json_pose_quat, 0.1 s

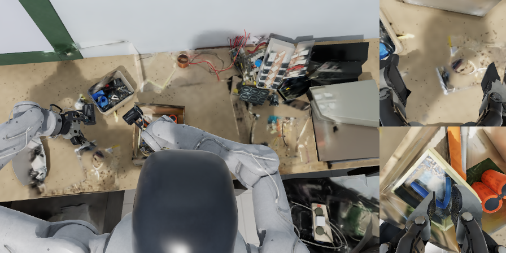R 413 141 115, 26 24 -94, 75 -66 4, 20. L 384 350 182, 15 -55 -82, -97 -25 0, 98. Camera 68 -15 1306, 31 1 -95, 7 -100 1
{"right": {"position": [0.413, 0.141, 0.115], "rotation": [0.053, -0.895, -0.409, -0.171], "gripper": 0.020}, "left": {"position": [0.384, 0.350, 0.182], "rotation": [0.181, 0.755, -0.583, 0.239], "gripper": 0.098}}

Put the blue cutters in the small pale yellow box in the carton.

{"right": {"position": [0.415, 0.134, 0.161], "rotation": [0.068, -0.891, -0.406, -0.193], "gripper": 0.041}}
